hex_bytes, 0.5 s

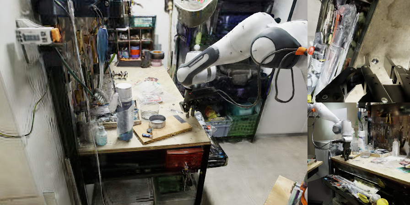R 204 551 974, 2 100 0, -89 1 -46, 32. Camera 564, 0 44 90, 100 -1 0

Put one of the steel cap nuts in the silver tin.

8077FE83E7F47F480AFF7
